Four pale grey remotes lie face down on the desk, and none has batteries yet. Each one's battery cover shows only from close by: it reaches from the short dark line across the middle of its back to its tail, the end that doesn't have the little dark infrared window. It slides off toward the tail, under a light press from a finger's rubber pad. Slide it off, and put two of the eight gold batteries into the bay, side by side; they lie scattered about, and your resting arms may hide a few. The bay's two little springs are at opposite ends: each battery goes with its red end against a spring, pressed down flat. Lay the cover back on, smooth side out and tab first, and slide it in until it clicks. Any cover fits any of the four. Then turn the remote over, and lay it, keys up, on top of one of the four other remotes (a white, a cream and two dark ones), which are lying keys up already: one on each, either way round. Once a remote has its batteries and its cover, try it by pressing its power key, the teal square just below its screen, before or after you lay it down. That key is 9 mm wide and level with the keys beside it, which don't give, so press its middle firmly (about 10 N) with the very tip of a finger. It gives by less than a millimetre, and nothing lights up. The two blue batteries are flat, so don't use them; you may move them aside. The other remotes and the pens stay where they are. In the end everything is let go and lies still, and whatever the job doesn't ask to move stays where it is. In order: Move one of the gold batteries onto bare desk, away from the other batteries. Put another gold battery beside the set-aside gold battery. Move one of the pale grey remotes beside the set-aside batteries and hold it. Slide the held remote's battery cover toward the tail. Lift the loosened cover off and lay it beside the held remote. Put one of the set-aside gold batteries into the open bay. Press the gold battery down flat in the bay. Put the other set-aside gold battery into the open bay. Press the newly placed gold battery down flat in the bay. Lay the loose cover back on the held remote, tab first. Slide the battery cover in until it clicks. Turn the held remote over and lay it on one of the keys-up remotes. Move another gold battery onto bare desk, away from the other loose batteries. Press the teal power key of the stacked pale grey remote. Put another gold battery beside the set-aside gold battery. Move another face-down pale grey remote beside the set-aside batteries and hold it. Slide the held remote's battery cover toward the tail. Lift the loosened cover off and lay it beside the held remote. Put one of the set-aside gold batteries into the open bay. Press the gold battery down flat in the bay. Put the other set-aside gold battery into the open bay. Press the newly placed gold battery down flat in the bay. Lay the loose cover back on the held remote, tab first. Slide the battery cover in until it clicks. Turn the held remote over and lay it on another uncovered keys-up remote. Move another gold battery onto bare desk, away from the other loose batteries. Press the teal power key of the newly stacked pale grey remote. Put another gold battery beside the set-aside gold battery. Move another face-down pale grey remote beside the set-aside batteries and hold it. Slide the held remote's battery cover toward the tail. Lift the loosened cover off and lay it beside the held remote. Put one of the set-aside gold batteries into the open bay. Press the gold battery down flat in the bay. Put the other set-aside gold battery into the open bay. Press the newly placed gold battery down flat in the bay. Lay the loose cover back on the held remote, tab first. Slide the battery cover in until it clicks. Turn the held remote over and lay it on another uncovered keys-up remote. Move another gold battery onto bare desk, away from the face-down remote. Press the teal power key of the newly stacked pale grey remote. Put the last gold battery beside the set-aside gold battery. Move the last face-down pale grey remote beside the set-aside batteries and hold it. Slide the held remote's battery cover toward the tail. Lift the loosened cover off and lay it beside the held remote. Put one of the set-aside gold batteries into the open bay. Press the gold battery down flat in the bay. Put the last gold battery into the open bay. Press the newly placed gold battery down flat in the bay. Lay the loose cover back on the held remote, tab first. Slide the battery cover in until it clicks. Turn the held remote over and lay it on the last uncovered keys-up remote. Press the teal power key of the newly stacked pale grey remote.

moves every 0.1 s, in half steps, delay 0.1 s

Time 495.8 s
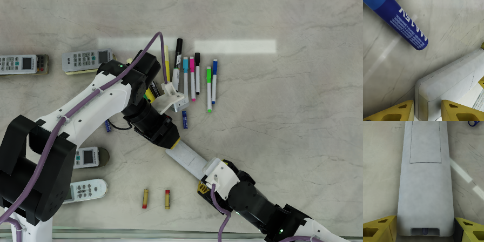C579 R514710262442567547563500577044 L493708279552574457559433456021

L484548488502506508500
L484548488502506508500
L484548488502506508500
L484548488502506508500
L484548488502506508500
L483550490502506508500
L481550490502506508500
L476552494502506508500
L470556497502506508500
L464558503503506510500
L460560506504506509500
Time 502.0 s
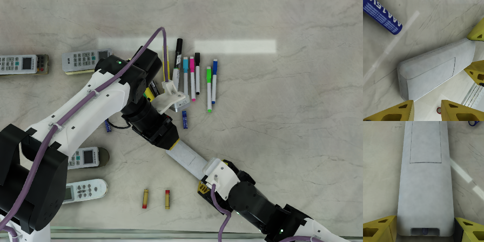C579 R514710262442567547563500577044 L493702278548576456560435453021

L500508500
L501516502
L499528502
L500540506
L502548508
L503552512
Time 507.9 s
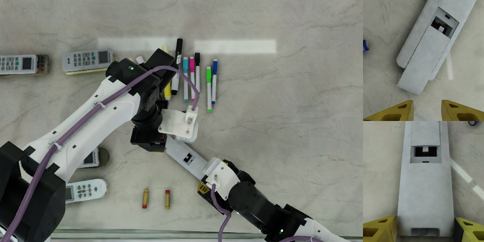C579 R514710261442567547563500577044 L488700279522593470479474406021

L519506524536580462500
L518510522525558471500
L522506521519536477500
L522504521514522482500
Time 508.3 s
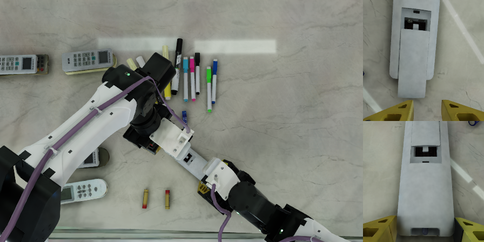C579 R514710261442567547563500577044 L487701279523593473444490418021

L519504518511512485500
L519502516509508485500
L518502514507506488500
L519500516507506488500
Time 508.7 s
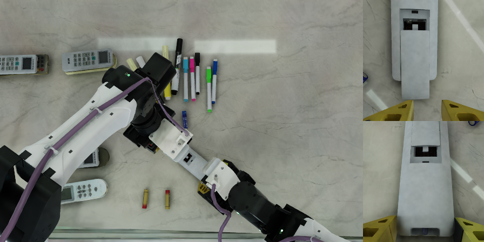C579 R514710261442567547563500577044 L488702279524593474439493421021

L519498516507506488500
L516498512505504488500
L513498509504502491500
L508498506
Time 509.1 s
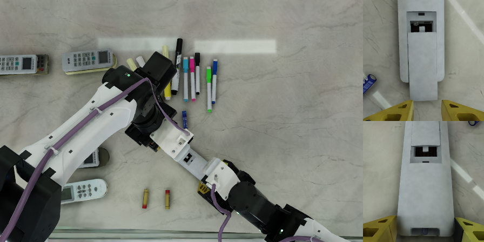C579 R514710261442567547563500577044 L489702280527593475437498422021

hold
hold
hold
hold
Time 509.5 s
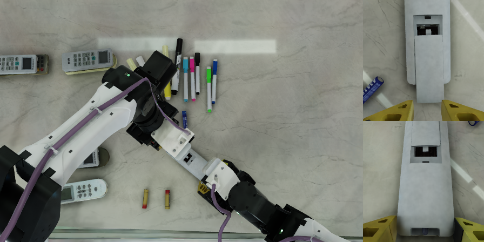C579 R514710261442567547563500577044 L490702281529593476437500423021

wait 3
L498516499501500502519
L499532498501498502519
L498538499501498502510
L500538500
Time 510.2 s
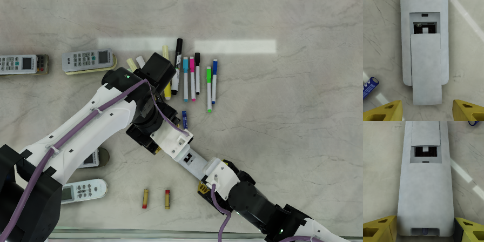C579 R514710261442567547563500577044 L490704280529593476437499423040

L501528504
L501522504
L501516504
L501516502
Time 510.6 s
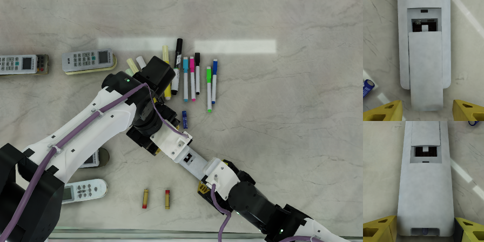C579 R514710261442567547563500577044 L490706281530593477437501422040

L500516500
L499516498
L498516499
L498516499495500503500
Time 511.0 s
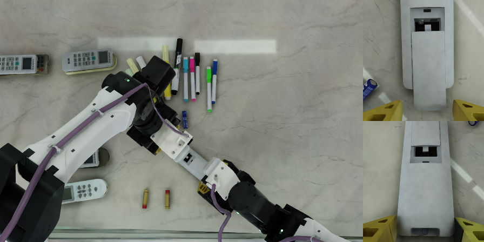C579 R514710261442567547563500577044 L490706281530593478437502423040

L497514497495500503500
L498508499
hold
L501494502
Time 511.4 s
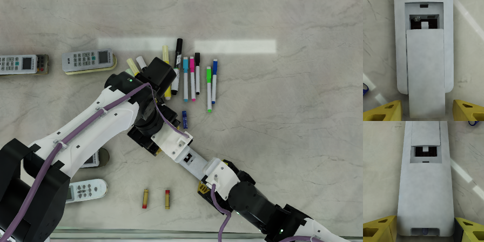C579 R514710261442567547563500577044 L490708280529593476437499423040

L501496502
L501496502
L501496502
L501496502
L501496502
L500496500
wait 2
